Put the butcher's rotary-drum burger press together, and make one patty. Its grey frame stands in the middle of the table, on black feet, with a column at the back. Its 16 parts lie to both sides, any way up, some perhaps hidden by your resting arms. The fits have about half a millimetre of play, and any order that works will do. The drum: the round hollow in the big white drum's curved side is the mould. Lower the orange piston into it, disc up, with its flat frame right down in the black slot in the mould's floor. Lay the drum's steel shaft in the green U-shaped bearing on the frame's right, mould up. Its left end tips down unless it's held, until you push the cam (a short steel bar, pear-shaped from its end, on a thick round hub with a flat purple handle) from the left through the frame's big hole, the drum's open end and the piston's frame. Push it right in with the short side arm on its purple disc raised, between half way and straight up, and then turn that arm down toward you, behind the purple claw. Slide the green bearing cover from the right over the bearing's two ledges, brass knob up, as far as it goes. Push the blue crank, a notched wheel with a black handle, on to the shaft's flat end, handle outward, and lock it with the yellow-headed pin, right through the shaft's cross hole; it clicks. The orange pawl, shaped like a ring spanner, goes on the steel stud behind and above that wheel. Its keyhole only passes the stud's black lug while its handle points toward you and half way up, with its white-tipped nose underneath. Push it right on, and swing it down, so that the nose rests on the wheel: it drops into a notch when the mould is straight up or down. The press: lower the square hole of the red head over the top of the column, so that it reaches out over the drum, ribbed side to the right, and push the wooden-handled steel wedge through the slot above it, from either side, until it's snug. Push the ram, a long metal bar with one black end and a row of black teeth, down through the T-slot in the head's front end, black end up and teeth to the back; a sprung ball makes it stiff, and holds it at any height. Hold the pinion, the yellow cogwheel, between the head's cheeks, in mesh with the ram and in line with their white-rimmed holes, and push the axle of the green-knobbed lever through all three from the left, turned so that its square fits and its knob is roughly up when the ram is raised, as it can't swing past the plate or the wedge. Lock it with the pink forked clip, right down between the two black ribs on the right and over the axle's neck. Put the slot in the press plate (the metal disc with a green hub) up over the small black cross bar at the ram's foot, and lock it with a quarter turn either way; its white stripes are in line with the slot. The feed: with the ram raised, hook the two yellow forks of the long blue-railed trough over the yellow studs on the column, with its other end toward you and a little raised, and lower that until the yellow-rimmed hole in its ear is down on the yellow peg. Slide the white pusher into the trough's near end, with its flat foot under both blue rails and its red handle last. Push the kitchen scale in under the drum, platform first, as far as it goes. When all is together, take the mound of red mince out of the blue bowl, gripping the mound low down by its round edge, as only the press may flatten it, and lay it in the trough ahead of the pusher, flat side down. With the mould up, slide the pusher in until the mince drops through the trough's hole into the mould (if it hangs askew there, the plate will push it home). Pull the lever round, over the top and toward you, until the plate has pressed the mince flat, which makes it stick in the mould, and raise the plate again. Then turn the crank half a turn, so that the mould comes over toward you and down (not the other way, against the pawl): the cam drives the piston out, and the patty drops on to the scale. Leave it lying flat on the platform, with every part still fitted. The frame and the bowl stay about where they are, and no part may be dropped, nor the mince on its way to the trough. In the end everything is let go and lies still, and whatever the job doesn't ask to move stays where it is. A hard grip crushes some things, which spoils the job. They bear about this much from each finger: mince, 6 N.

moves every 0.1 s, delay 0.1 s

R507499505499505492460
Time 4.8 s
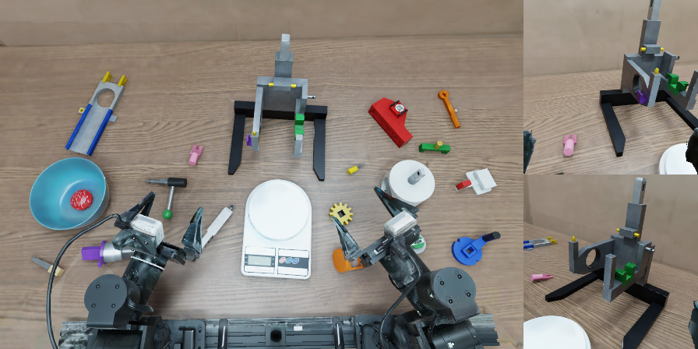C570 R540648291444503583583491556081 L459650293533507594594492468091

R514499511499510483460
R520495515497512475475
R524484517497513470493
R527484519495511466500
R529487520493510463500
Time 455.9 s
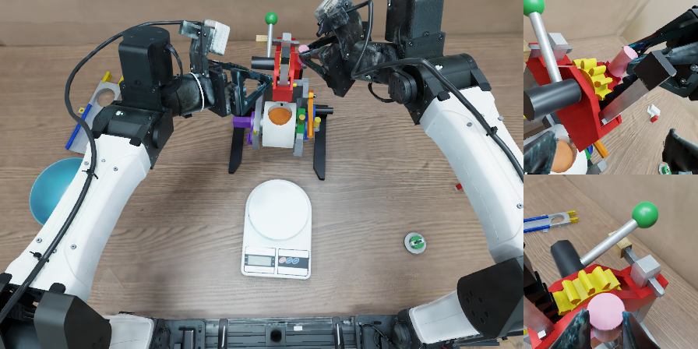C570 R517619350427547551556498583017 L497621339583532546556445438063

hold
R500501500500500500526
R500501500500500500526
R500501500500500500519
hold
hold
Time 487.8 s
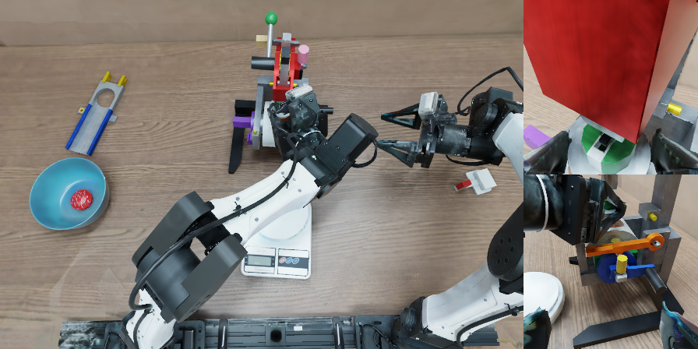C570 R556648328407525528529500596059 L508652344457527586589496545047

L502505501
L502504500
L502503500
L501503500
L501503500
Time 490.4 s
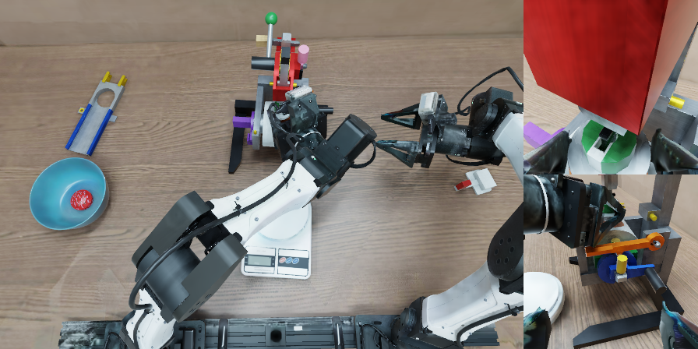C570 R556648328407525528529500596059 L508654344458529586590498544047

L502491501
L502489501
L502488501
L503487502502500497490
L503487502502500497490
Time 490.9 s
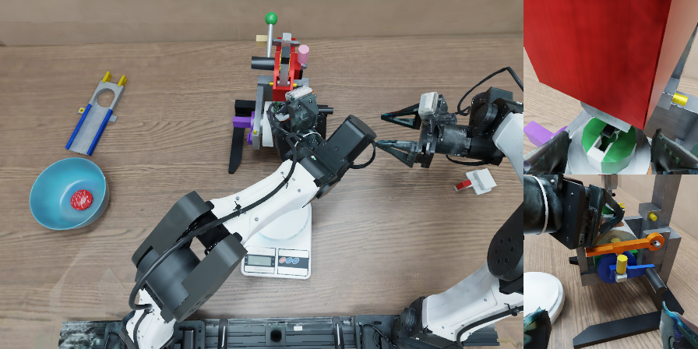C570 R556648328407525528529500596059 L507654343458529586590500544047

L503487502502500497490
L503486502502499497490
L503486502502499497490
L503488502503499496490
L501493501502500497490
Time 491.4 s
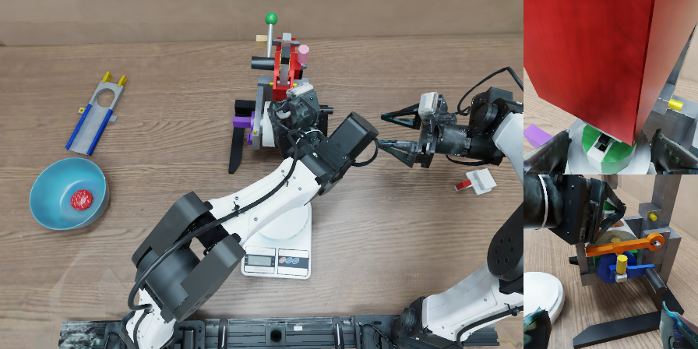C570 R556648328407525528529500596059 L508652344458529586589498545047

L500496500
L500496500
L500496500
L500496500
L500496500
L500496500
L500497499
L500497499
L500497500
L500497499
L500497499
L499497499
hold
L500506500
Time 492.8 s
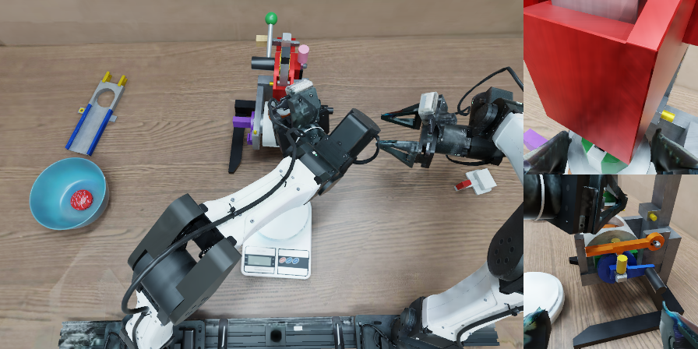C570 R556648328407525528529500596059 L508649344459529587590494544047

L499507500
L499507500
L503508500495511505490
L507510499490523508490
L508509499490530509490
L511507500492533508490
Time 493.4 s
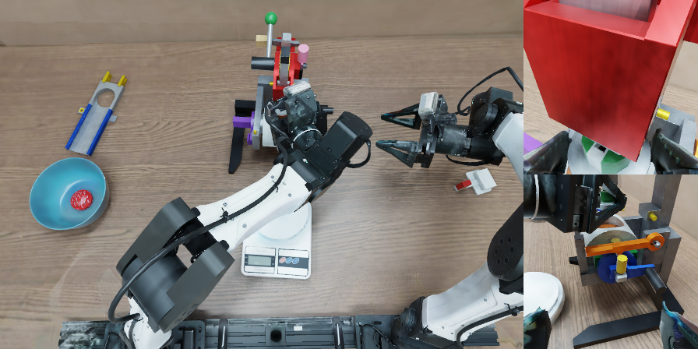C570 R556648328407525528529500596059 L508649344474529592596493529047

L511507499494533507490
L512506499495533507490
L513505498497533506490
L514505497498533504490
L514504496498533504490
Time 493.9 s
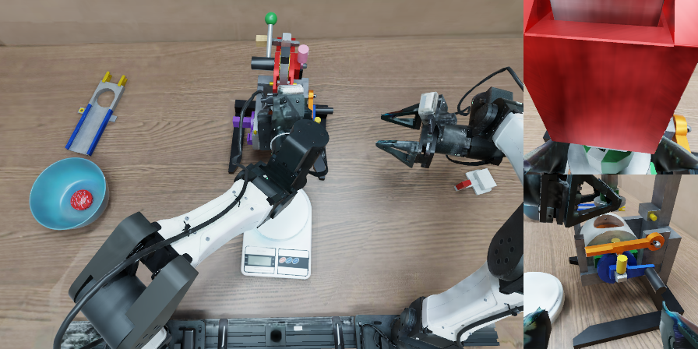C570 R556648328407525528529500596059 L508649344503530595600496498047

L515503495499533503490
L515502495500533503490
L514502494500534502490
L514501493500534502490
L514500492501534502490
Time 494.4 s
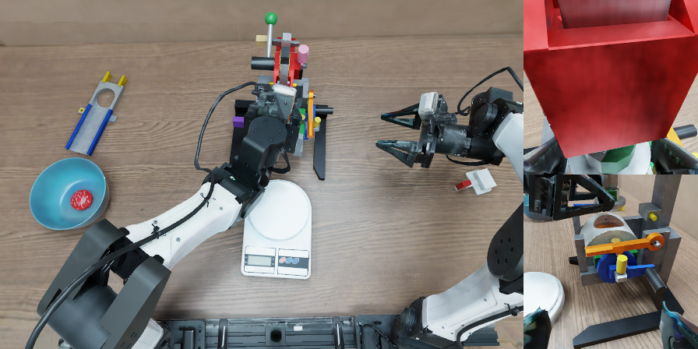C570 R556648328407525528529500596059 L508649345537531588592498462047

L513500491501533501490
L512499491502533501490
L512498491503533501490
L511498490503533501490
L512498491503534501490
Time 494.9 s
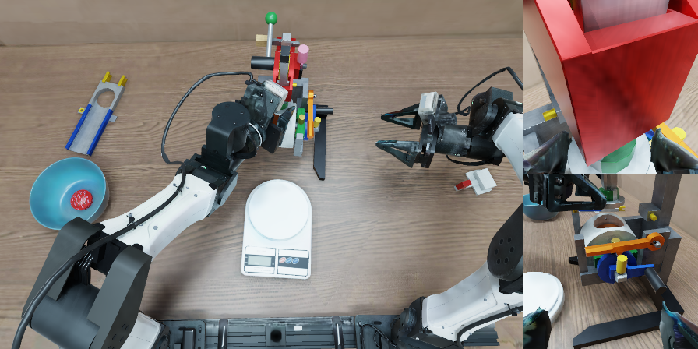C570 R556648328407525528529500596059 L508649344561530574577499437047

L513497492503534501490
L512498493503533501490
L510498495503531500490
L507500498502525500490
L505502500500520500490
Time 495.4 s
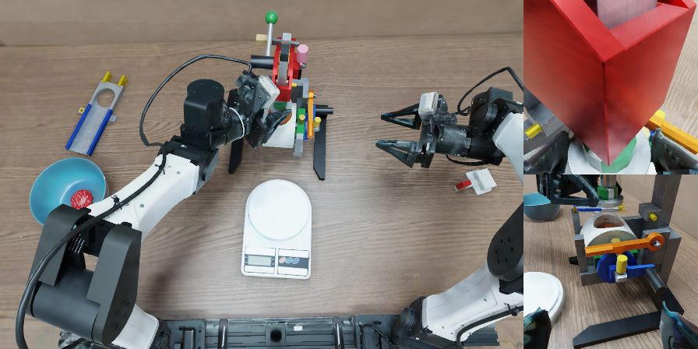C570 R556648328407525528529500596059 L508649344580532550553499415047

L505502501500514499490
L505501501501510499490
L504501501501507499490
L504502501501506499490
L504501501501506499490
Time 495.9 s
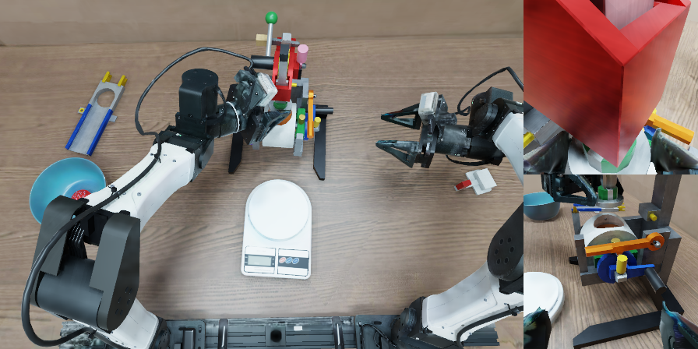C570 R556648328407525528529500596059 L508649344583532546549500413047

L504502501500506498490
L503501501500504499490
L502501501
hold
hold
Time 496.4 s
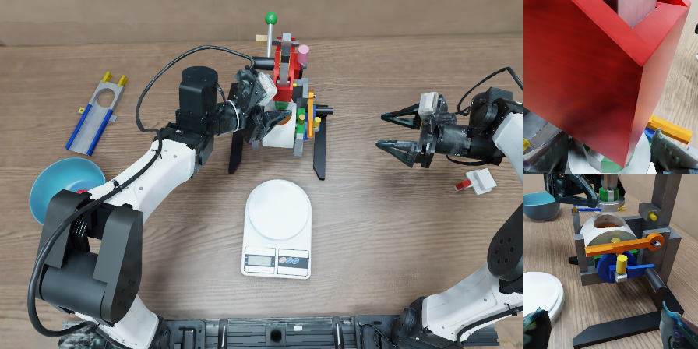C570 R556648328407525528529500596059 L509649345585531542544499410047

hold
hold
hold
L501500500500500500525
L501500500500500500525
L501500500500500500521
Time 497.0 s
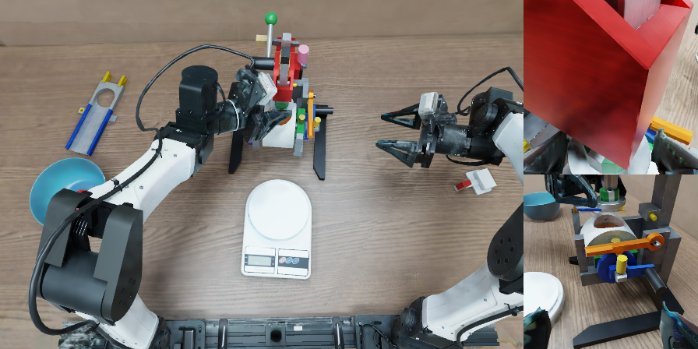C570 R556648328407525528529500596059 L509648345586530542544500410070

L500504498
L500505498
L500505498
R493504496492499497511 L492502493499501500500
R486508492485498495511 L483498487500502500500
R480512487477498491505 L474495484501501501500
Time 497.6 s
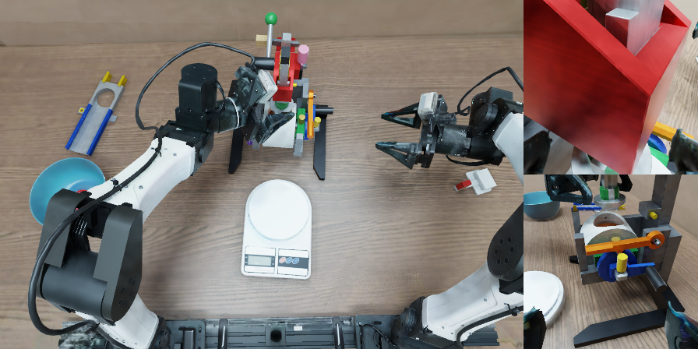C570 R556650328408528527529504596070 L508649345586530541543500410071

R474512483473497489500 L468489483
R469513477468498485500 L461483490505498503500
R467514473465499481500 L455485495505496504500
R466514468464501477500 L444493502503493506519
R469515465464503473500 L436499506501490508519
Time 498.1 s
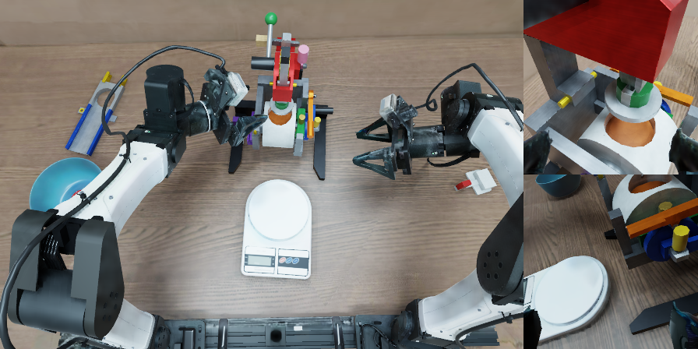C570 R541654319413550505526536590070 L490648344582535546549499413081

R474515464466507469500 L431500509500488509509
R479516464467510466500 L430495512501487509500
R484515466472514463500 L429494514501485511500
R488513468476517461500 L427500514498483512500
R491511472483521459500 L427510514495481513500
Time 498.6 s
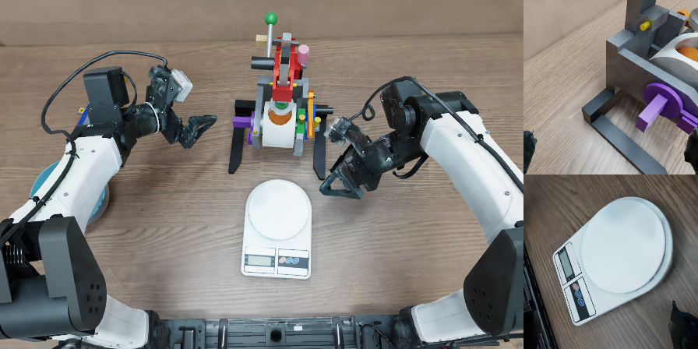C570 R528660301443580481552553567070 L458652347565550558568497427089

R493509476489524458500 L426518514492480514500
R494509482496528459500 L428529514489479513500
R494509487502531459500 L429534514488479513500
R491512493510534463500 L430533514488481513500
R487513497517536465500 L429532512488482513500
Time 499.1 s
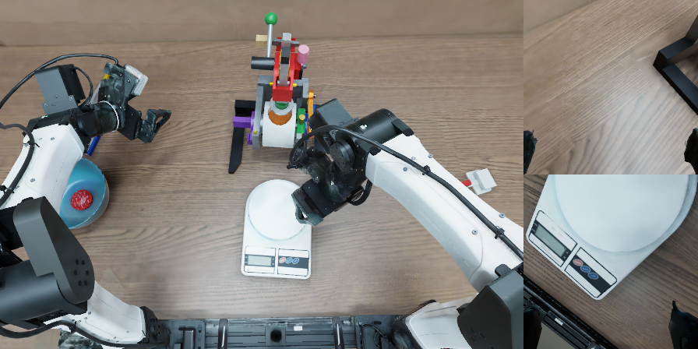C570 R521664290480597484584525549070 L434662352543565562584497445089

R484517498524538472500 L428530509488484512500
R484522497529539477500 L427529505488485512500
R486526493532537484500 L428528501488486510500
R487526490534535490500 L430527497488487509500
R491524490532530497500 L436525493489489507500
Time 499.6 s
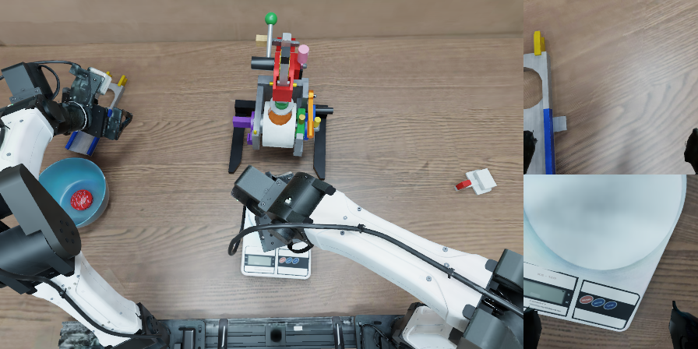C570 R510673282503598518598493519070 L406674354524579556593498463089

R493521491531526502500 L442523490490491506500
R497519495526520504500 L452519488491493505500
R498516496522515505500 L459516488492494504500
R500514502517511504500 L469512490494496503500
R500513505513507503500 L475510491495496502500
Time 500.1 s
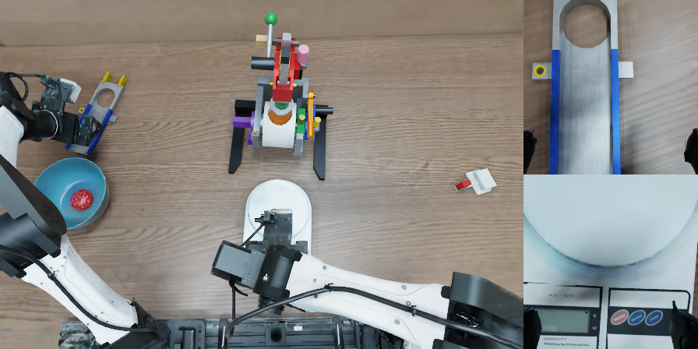C570 R506683276503591542600498497070 L388681350515586549596498473089

R502510510510505500500 L485507494496498502500
R504509511507504498500 L491505496497499502500
R504510511506502497500 L494504497
R504511510505502496500 L495504497
R505512510504501495500 L496504497
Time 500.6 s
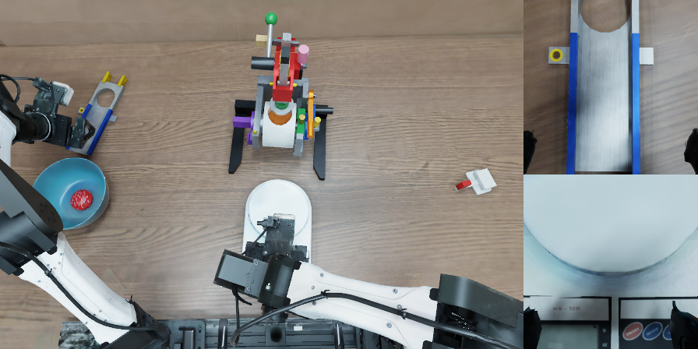C570 R505686277500589547600503494070 L385682349514587547597499474089

R505512511504501496500 L496504497
R505512511504501496500 L496503498
R506512510504500495500 L497502498
R505511510504500495500 L498501499
R505511511504500495500
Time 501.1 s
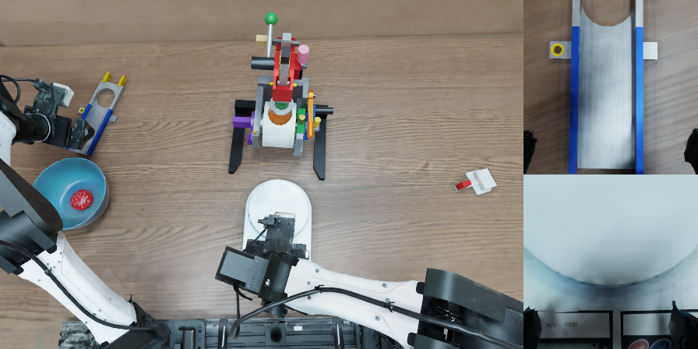C570 R505689279500588547600504492070 L384683349513588546597499475089

R505508509504500495500
R505506507504499495500
R505505506504499495500
R504504507504499495500
R504504507504500495500
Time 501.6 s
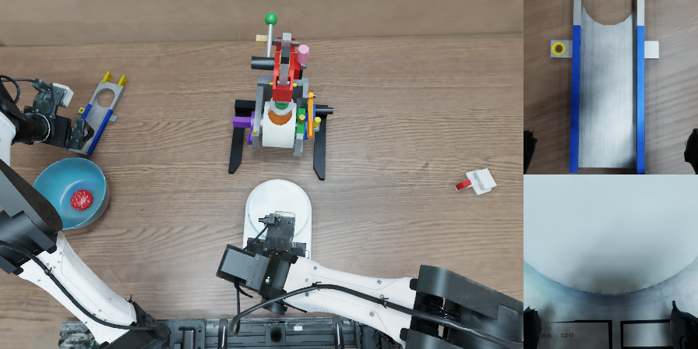C570 R505690280501588547600503492070 L384683349513588546597499475089

R504504507504500495500
R503502506503500496500
R501500505502500498500
R499499503
R498499502
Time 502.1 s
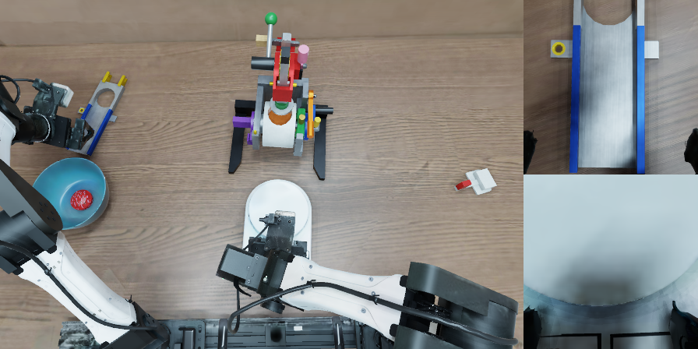C570 R507691281505587550600499492070 L384683349513588546597499475089

R497499501
R497498500
R497498500
R497498500
R497498500
R497498500
R498499500
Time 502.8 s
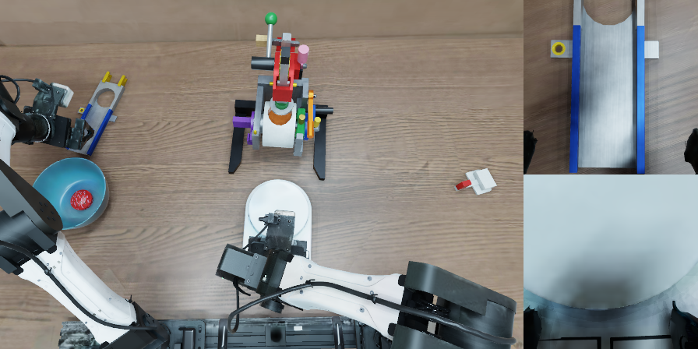C570 R506691282505587550600499492070 L384683349513588546597499475089

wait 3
R502498509503500499500 L502506503
R503497518506500498500 L504512507
R502495523510501498500 L504518510
R502494523513500497500 L504521511500500499500
R504494524516501496500 L505521511
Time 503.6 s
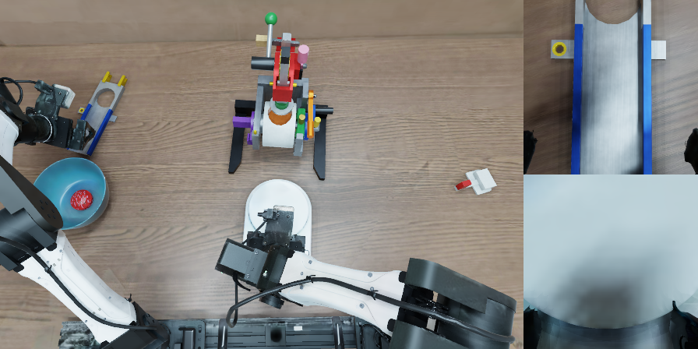C570 R506690285504584554600501492070 L383687350513588546597499475089

R505495525517502495500 L507518514
R507497523516502495500 L508516515
R508500522515501494500 L508515516
R511501517513501493500 L506512515
R511502513512500493500 L504509514
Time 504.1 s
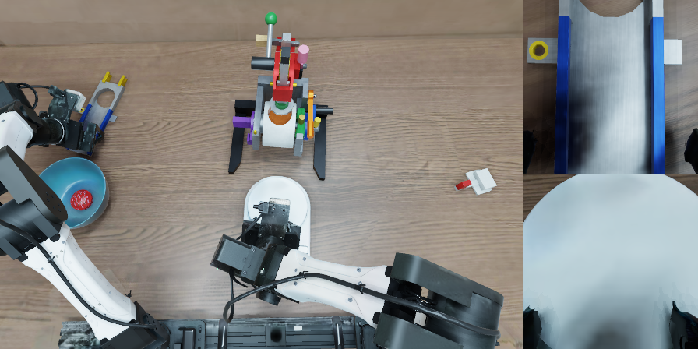C570 R503688294504571570600503491070 L385696354514588545597498475089

R513503513511501493500 L503504511
R516505513511501492500 L502500509
R517506513511501491500 L502499508
R517506512510500491500 L503499507
R516506511510500491500 L503499507
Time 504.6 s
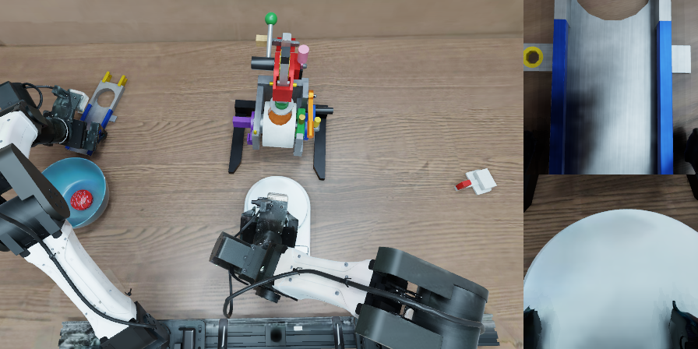C570 R503688300505562579599504490070 L385697355514588546597498475089

R516505510510500491500 L503499506
R515507509508500492500 L503499505
R514508508507499492500 L501499503
R514508511504499493500 L500499502
R515508512502500493500
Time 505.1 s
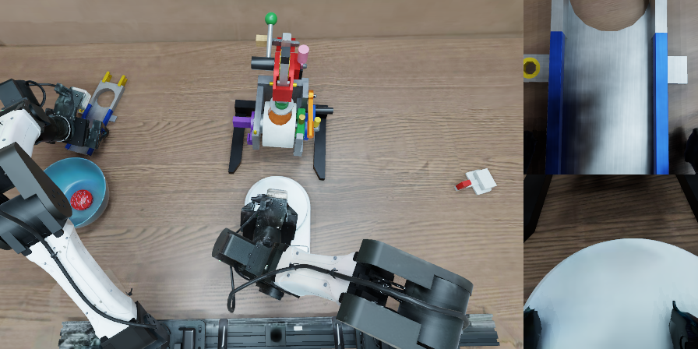C570 R503688305505552585600505491070 L386696356513588546597498475089

R515507514500500493500
R513507514499499494500
R511507514499499494500
R509508514498498495500
R506509514497498496500
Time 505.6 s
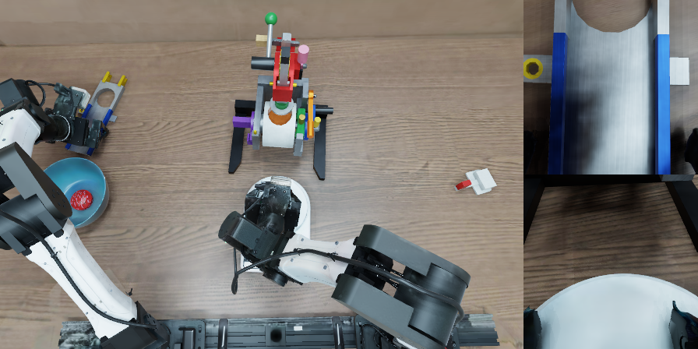C570 R506688313509550586599502489070 L386696356513588546597499475089

R504507515497498497500
R502505516498498498500
R500505517498497498500
R500505517498497499500
R499505517498497499500
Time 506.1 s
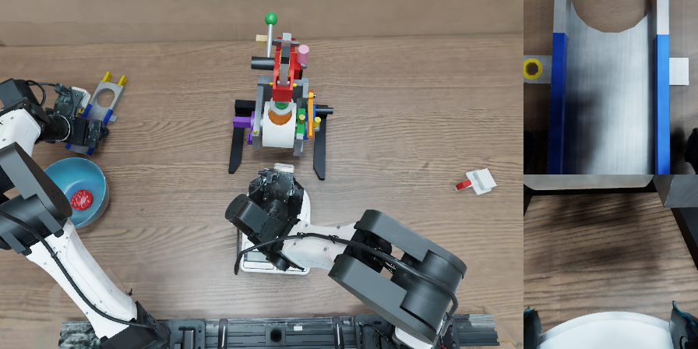C570 R508688320509550586599501489070 L386696356513588546597499475089

R499504517498497499500
R498503516498497499500
R498503511498497499500
R497503509
R497503509
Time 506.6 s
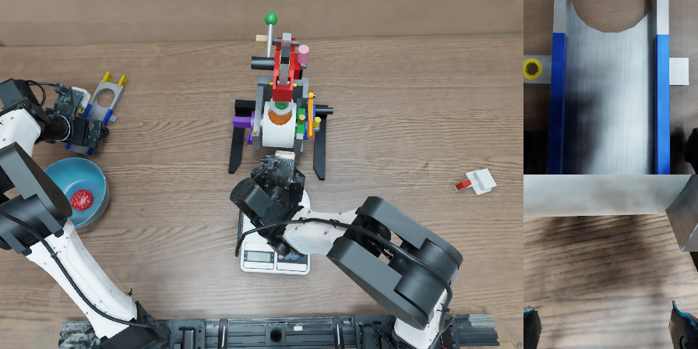C570 R508688326509551586599500489070 L386696356513588546597499475089

R498502510499498501500
R498502508
R498502507
R498503507500499501500
R499502509
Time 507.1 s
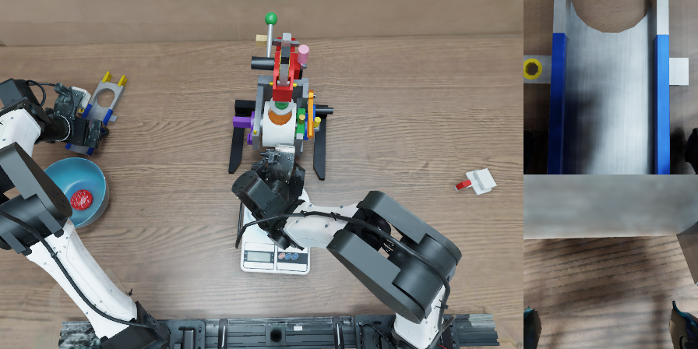C570 R508688330509550586599501489070 L386696356513588546597499475089

R499502506
R498502503
R497502501
R497503501
R497503501
R497503501
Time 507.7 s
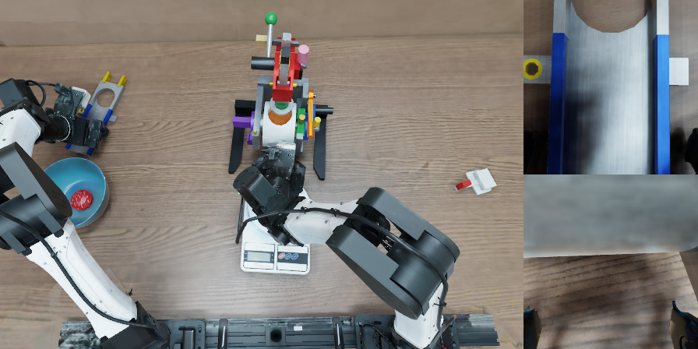C570 R509688331509550586599501489070 L386696356513588546597499475089

R498502500
hold
hold
hold
hold
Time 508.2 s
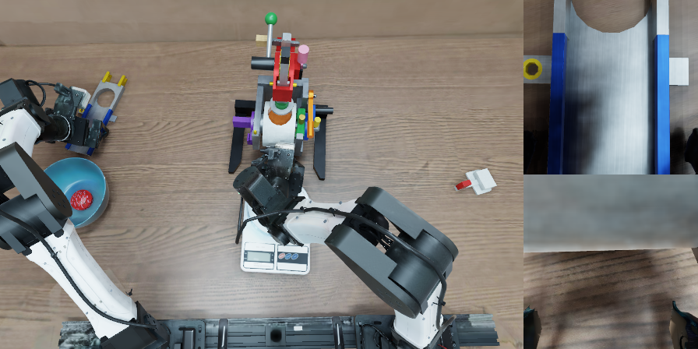C570 R508689331508551586600501490070 L386696356513588546597499475089

L500500500500501500460
L500500500500501500460
L500500500500501500460
L500500499500501500460
L500500499500501500460
